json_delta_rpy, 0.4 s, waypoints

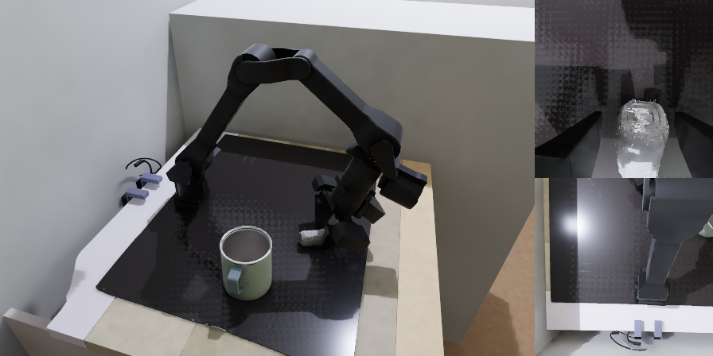R 313 -46 20, -34 -15 -93, 44 -90 -2, 46. Camera 374 -613 566, -24 78 -58, 95 30 0

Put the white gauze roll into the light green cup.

{"arm": {"position": {"x": -9.1, "y": -5.4, "z": 0.0}, "rotation": {"roll": 0.1, "pitch": 0.5, "yaw": -0.5}, "grip": 0.31}}
